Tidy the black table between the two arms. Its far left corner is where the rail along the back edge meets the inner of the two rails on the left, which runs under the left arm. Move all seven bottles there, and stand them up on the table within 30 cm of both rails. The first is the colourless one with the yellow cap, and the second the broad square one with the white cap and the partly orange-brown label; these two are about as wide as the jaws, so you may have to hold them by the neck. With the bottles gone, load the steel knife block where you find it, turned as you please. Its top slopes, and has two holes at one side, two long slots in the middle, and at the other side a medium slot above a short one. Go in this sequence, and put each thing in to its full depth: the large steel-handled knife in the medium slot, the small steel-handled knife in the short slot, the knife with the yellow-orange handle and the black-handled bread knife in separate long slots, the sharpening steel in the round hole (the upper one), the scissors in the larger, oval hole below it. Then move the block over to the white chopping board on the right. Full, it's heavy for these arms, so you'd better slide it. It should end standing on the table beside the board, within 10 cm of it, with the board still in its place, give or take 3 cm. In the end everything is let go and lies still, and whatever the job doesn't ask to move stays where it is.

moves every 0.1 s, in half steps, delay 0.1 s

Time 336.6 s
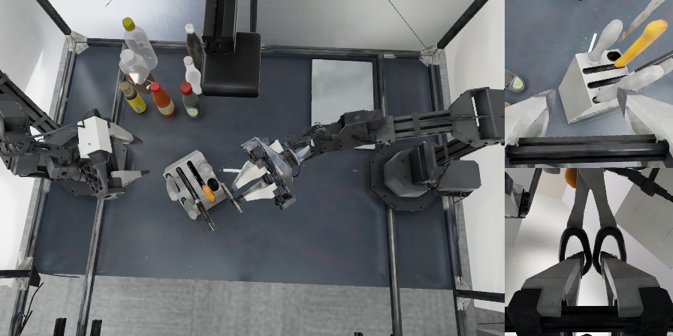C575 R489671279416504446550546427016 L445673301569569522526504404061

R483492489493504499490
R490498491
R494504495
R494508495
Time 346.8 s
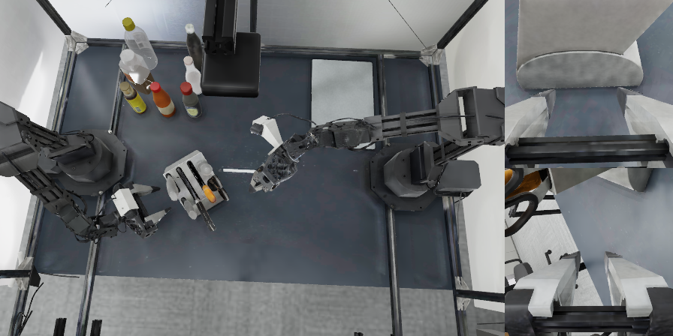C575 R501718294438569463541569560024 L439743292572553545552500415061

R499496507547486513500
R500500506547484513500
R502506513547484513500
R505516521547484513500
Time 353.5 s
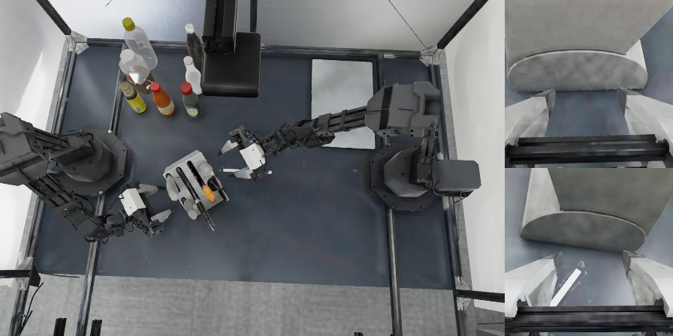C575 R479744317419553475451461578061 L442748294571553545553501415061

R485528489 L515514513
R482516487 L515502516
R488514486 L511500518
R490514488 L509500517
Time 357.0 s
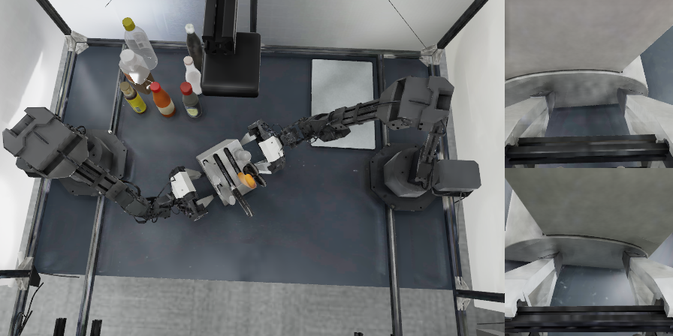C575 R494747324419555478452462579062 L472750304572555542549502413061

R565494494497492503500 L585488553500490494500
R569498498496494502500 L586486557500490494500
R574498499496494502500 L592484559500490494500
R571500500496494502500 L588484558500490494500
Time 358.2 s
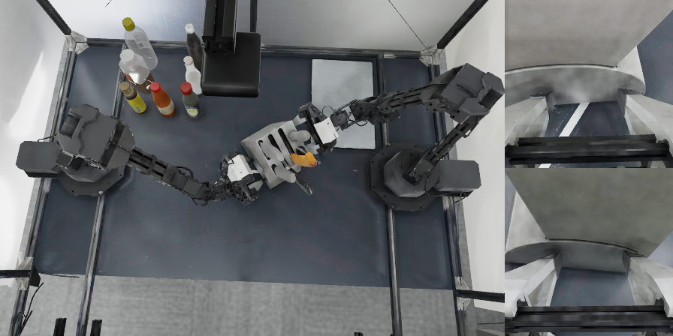C575 R528744336418553478452460578062 L507753316571556542549503413061

R542508490493494499500 L559472551500492492500
R535510486494496497500 L550472549500492492500
R530508484493496499500 L546472547500492492500
R522510479493496499500 L535470545500492492500
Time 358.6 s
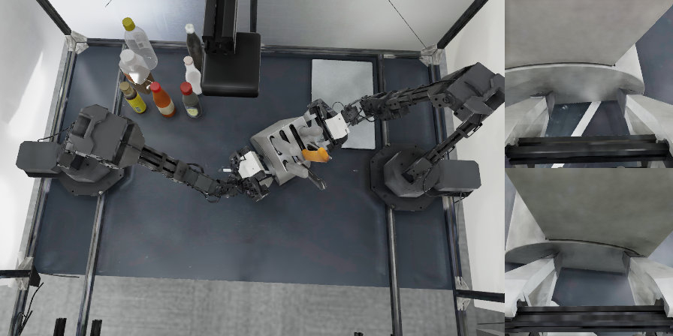C575 R534744339418553477452459578062 L513753318571556542549503413061

R515510478493496499500 L526470543500490492500
R507510474493494499500 L520470540500490492500
R507510474493496496500 L519468542500492492500
R506510476493496496500 L519470539501492493500
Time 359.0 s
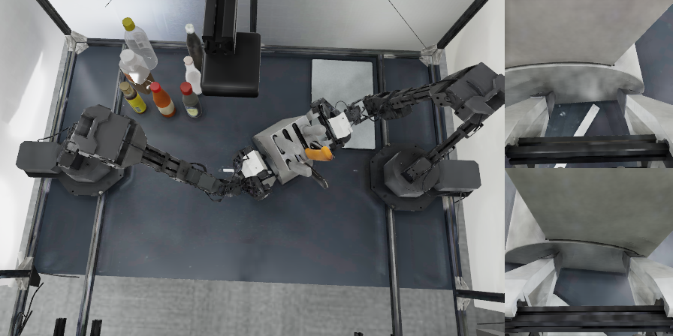C575 R536744340418553478452459578062 L515753319571556542549503413061

R507510474491496498500 L519470542500492492500
R515518481491496498500 L507476534500492492500
R523524486491496498500 L497484527500492492500
R537528495493496496500 L482488519501492493500
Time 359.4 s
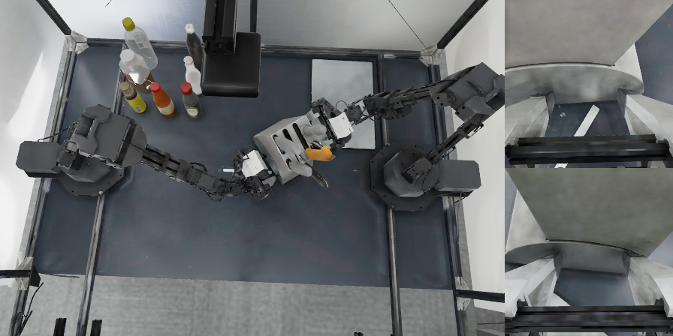C575 R536744339418552477452459577062 L515753319572556542549502413061

R547530505493498496500 L468490506500492494500
R554512506493500496500 L464474489
R555494502491500495500 L466452475
R552476496493500496500 L471430463498504493500
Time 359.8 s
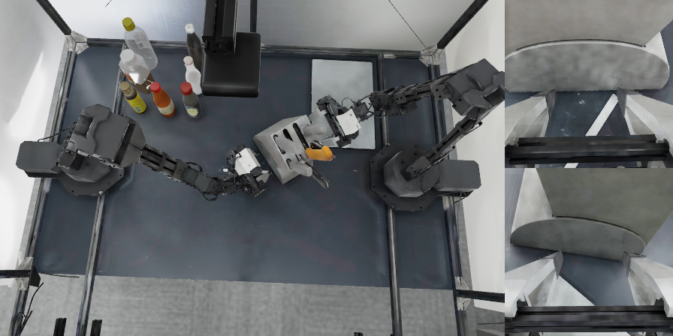C575 R542745342418552475451459576062 L509754321569555547554503416061

R549466496493500496500 L470422465500504494500
R538466494493500496500 L477422471497502494500
R531470493493500496500 L483426480497502494500
R521486489494500497500 L494444486497502494500
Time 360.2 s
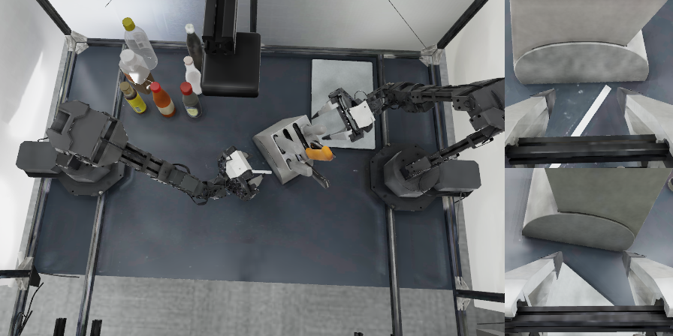C575 R548737343419553475450460577062 L504746317570555546553503415061

R512500492494500497500 L497464489
R508510494491502498500 L498474490
R507512493491502498500 L501478490
R505512494491502498500 L502474486498502496500
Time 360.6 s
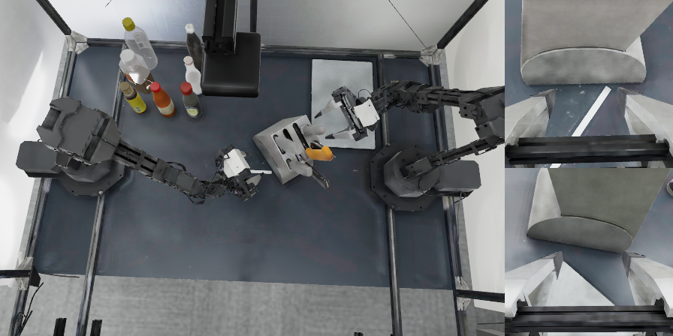C575 R550735343419553475450459576062 L503743317570555546554503416061

R505512494493502499500 L502474489500502494500
R505512494493502499500 L502480489
R505510494 L503490494
R503504494 L501494499
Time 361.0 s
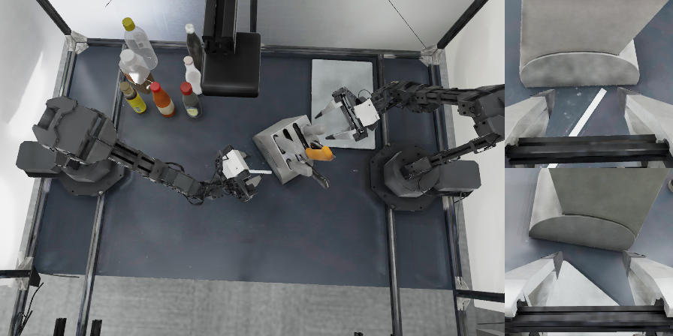C575 R550736343419553474450461578062 L504741316571554545553502415061

R501502496
hold
hold
hold
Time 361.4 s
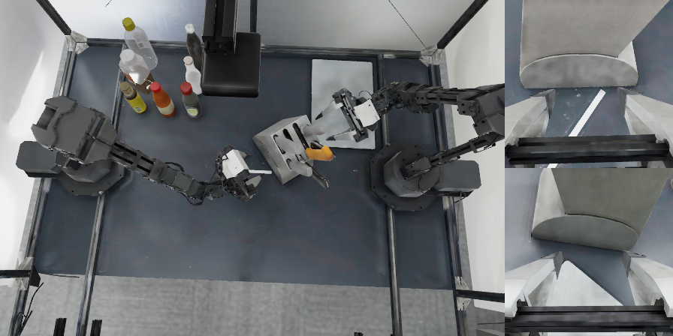C575 R550736342419553474450462578062 L504740316571553545553502415061

hold
hold
hold
hold
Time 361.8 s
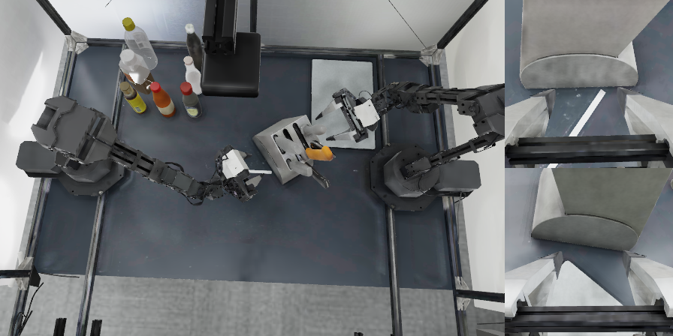C575 R550736342419553474450462578062 L504740316571553545553502415061

hold
hold
hold
hold
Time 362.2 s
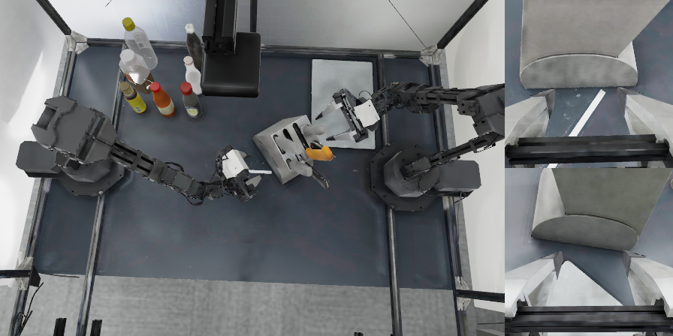C575 R550736342419553474450462578062 L504740316571553545553502415061

hold
hold
hold
hold
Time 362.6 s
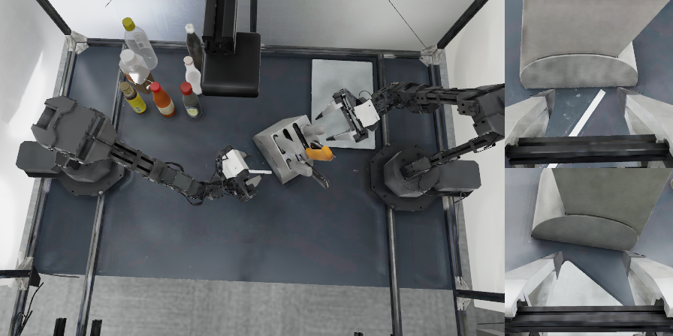C575 R550736342419553474450462578062 L504740316571553545553502415061

done
